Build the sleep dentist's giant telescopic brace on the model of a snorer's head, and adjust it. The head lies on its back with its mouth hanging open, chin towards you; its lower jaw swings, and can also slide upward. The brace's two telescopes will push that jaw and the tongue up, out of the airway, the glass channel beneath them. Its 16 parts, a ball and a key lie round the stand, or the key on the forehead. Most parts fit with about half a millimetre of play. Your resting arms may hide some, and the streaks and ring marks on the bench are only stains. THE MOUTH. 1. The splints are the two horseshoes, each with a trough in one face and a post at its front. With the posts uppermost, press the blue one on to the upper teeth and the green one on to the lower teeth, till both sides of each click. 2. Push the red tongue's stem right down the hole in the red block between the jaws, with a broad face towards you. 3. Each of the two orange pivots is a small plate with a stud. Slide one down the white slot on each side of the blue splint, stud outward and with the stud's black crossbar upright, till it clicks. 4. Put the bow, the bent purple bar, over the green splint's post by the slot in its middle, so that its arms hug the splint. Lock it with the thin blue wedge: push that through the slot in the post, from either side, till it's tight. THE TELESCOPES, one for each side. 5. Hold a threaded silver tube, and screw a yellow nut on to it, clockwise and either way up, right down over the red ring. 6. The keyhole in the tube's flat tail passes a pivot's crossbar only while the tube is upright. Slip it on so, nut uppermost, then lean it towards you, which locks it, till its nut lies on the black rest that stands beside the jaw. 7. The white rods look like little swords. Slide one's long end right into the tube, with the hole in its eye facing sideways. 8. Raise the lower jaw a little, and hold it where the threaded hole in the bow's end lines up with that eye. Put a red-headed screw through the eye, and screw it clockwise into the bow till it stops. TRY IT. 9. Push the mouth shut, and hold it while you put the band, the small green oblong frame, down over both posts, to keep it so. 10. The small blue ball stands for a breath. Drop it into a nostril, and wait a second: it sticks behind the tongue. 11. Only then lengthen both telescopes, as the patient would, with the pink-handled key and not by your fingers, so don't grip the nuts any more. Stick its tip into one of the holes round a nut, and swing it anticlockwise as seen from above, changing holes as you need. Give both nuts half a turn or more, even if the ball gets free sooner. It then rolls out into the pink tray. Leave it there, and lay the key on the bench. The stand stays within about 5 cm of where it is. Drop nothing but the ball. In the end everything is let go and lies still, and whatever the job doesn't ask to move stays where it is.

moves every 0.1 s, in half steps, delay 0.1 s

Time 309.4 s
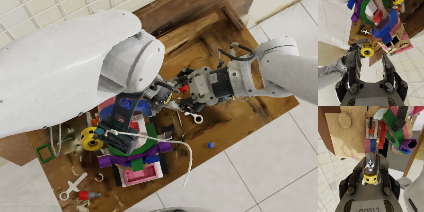C575 R499715312408536485518504402023e608649279 L494691308512599507413507548062e430595260

R523546506495494505490 L443490467496494497500
R531562508493496503490 L437490468496492497500
R531560508493496503490 L437492466496494497500
R531560508493494505490 L435492466499494496500
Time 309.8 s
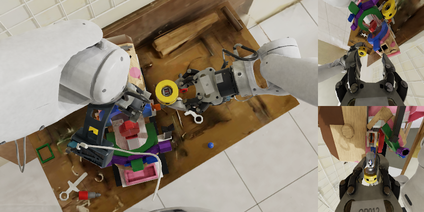C575 R503722313407531481521503402023e603652280 L484689302514599506411510545062e420593254

R531560508493494505490 L439492466499494496500
R516552503494498501490 L437492464496494497500
R502542500 L435492464496494497500
R495532495498498500490 L437492466498494498500
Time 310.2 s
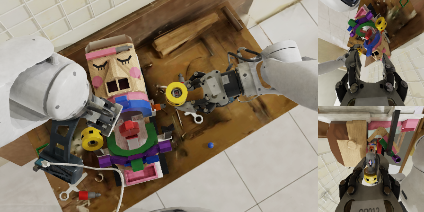C575 R507732314407528477524500403023e595659281 L472687295517598504410514541062e408591246

R491524494 L439492466498494498500
R485520495 L439492464496494497500
R483514495 L441494469496494497500e453508447
R489510496 L463496481e470510464
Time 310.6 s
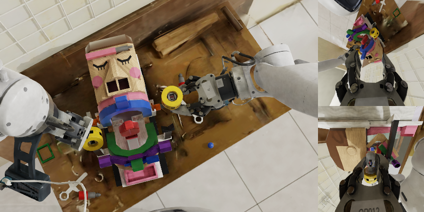C575 R504736313407528476525500403023e590662280 L460686288518598503408516537062e399590236

R498504500 L475496483498496498500
L475496483
L470496484500496498500
Re491494506 L476496485
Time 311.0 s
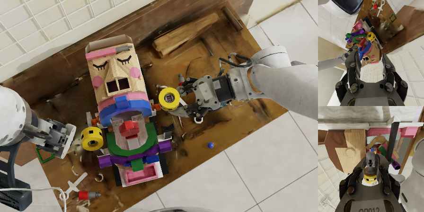C575 R503737313407528476525499403023e589662280 L454685285519598503408517535062e394591230

Re491494506 L480498488
L483498493498498500500
L485498493
L485498493
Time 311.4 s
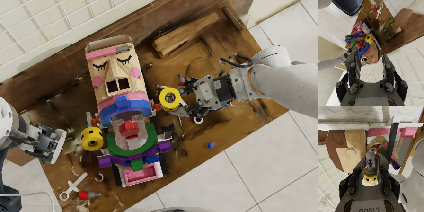C575 R504737313407528476525499403023e588661281 L450685283520598502408518534062e392591226

L485498493
L487498492
L491500496
L496500497
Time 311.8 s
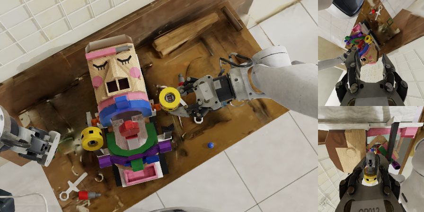C575 R503737313407528476525499403023e588661281 L448684282520598502407518533062e391591224

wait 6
R496500499
R494500499498500502490
R492498499
R496500497
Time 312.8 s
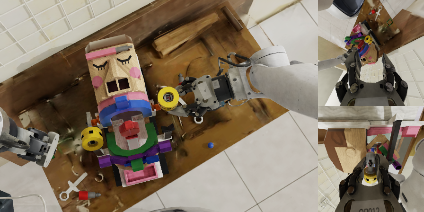C575 R502736313407527476525500403023e588661281 L448684281520598502407518533062e391591223

R498502498
R498502500
R500504500
R501504496
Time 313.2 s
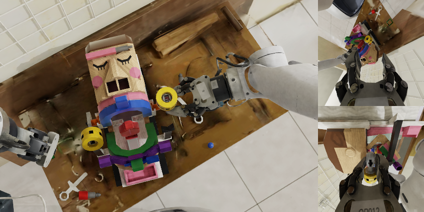C575 R502736313407527476525499403023e587662281 L448684281520598502407518533062e391591223

R501502496
R501500496
R496500497
R492502499
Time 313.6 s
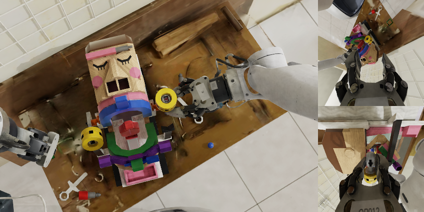C575 R501737313407527476525499403023e587662281 L448684281520598502407518533062e391591223

R492502499e493494507
Re495492507
R504504499
hold
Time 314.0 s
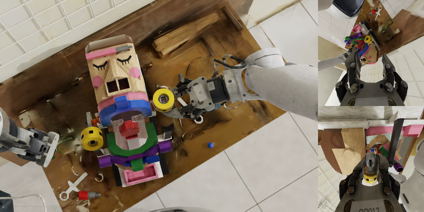C575 R500736312407526476525499403023e586661282 L448684281520598502407518533062e391591223

hold
hold
R496502499
R490500498
R486500497
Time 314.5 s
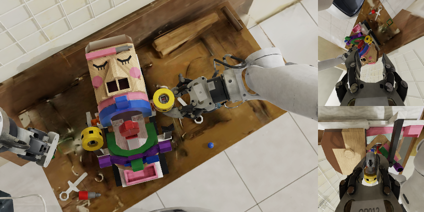C575 R500737312407527476525499403023e586661282 L448684281520598502407518533062e391591223

R492500499
R496500499
R494500497
R494500497
R496500497
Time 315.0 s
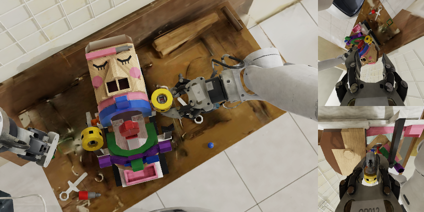C575 R499737312407527476525499403023e586661282 L448684281520598502407518533062e391591223

R496500497
R494500497
R494500497
R496500497
R496500497
R494500497
R494500497
R496500497
R496500499515500505490
R496500501531500508490
R496498501535500508490
R496498501533500508490
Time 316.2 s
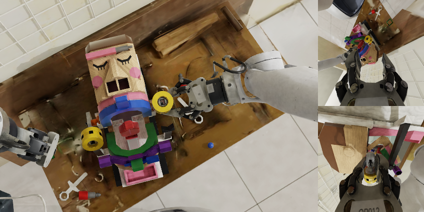C575 R499737313406527481524517404023e588661282 L448684281520598502407518533062e391591223

R498498502533500510490
R498498502535500510490
R498498502535500510490
R498498500535500510490
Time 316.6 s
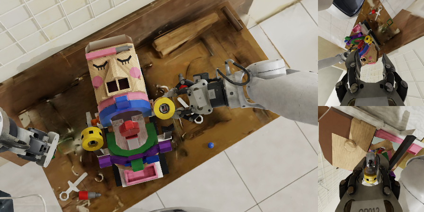C575 R499736314404525486523539411023e590661281 L448684281520598502407518533062e391591223

R498498500535500508490e513514484
R498498500533500508490e513514484
R498496502532502512490
R498498502533502510490
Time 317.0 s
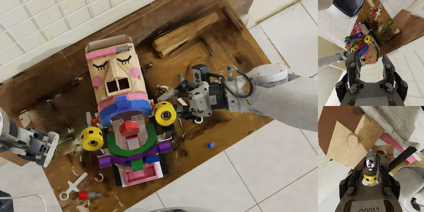C575 R499736314403521492519562424023e592663279 L448684281520598502407518533062e391591223

R498498502533500508490
R498498500535500508490
R498498500535500510490
R498498500533500510490
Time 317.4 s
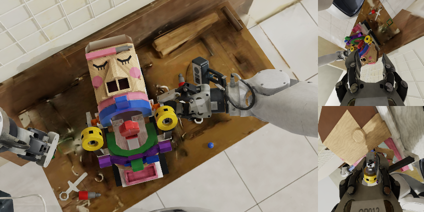C575 R498735315401516497514581443023e592664277 L448684281520598502407518533062e391591223

R498500500519500506490
hold
hold
hold
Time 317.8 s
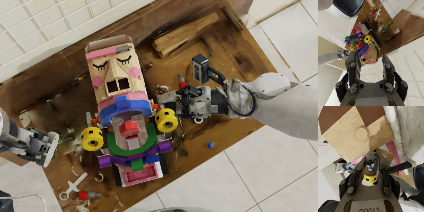C575 R498735315401512499511587452023e591666277 L448684281520598502407518533062e391591223

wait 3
R500500500500500500514
R500500500500500500514
R500500500500500500511
hold
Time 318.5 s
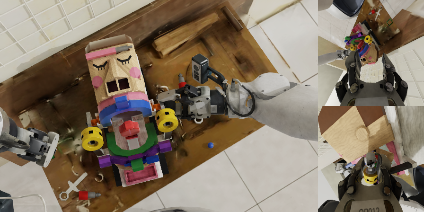C575 R498735315401512499511587452034e591666277 L448684281520598502407518533062e391591223

hold
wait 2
R528504511500498498500
R557510521503498496500
R555512524503500494500
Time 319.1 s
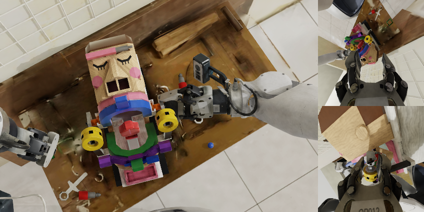C575 R503735316401513497512588454035e592665277 L448684281520598502407518533062e391591223

R532518512509494485500
R518520501517486477500
R518520501521482475500
R516520501521482475500
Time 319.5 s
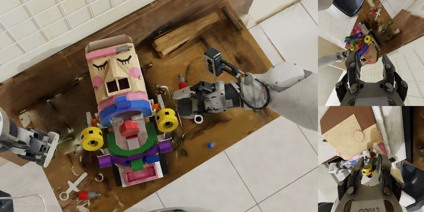C575 R508739317403524493525589462035e593663278 L448684281520598502407518533062e391591223

R514522501521482475500
R514518499523482476500
R514520499523482474500e512476510
R514520499521482473500e511478508
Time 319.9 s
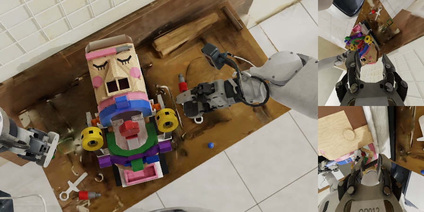C575 R512745317411543486546587482035e594657282 L448684281520598502407518533062e391591223

R512516502518484477500
R514516503521484475500
R516522499521482473500
R514520499521482475500
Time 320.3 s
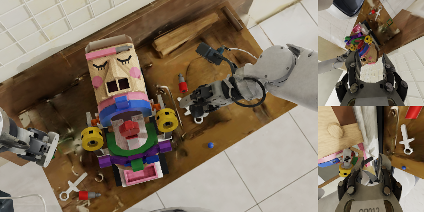C575 R515749317423561483562579501035e595652284 L448684281520598502407518533062e391591223

R514520499521482475500
R515520497521482473500
R515520497521482473500
R513520496521482475500e497488508
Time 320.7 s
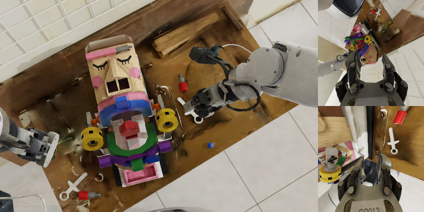C575 R518753316437577485573564522035e595648286 L448684281520598502407518533062e391591223

R514522499521482475500e495492505
R513520498521484475500
R513520498521484473500
R513520496521482473500
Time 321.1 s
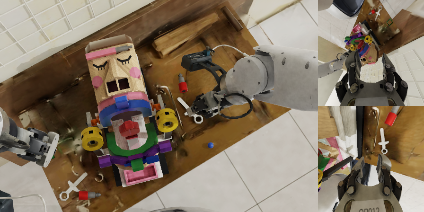C575 R522759316457590492580542542035e593645288 L448684281520598502407518533062e391591223

R515520497521482475500
R517522497521482475500
R511514498511490484500
R507510497511490486500
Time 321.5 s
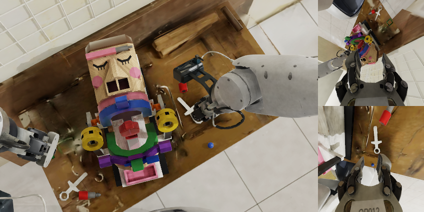C575 R524762315471596500579524556035e589643290 L448684281520598502407518533062e391591223

R514512503513490482500
R511514498513488484500
R506508501508494491500e496506499
R508508501508496491500e496508499
